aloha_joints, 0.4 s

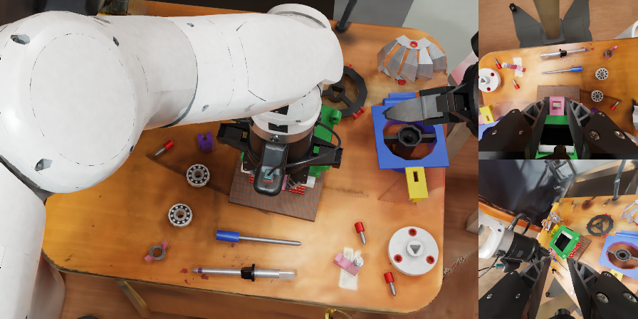R joints -21 -24 -3 -87 102 40 24, 436 -179 228, 20 74 -65, 34 -67 -66, 30. L joints -3 -100 55 -60 0 -40 -34, 410 -38 112, -10 2 -99, 26 97 -1, 24. Camera 95 19 924, 39 -1 -92, -2 -100 0
[-0.057, -1.737, 0.961, -1.046, -0.006, -0.697, -0.601, 0.29, -0.373, -0.421, -0.049, -1.516, 1.777, 0.699, 0.425, 0.37]

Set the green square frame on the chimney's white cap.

[-0.075, -1.723, 0.958, -1.108, 0.003, -0.647, -0.598, 0.00, -0.373, -0.421, -0.049, -1.516, 1.777, 0.699, 0.425, 0.37]
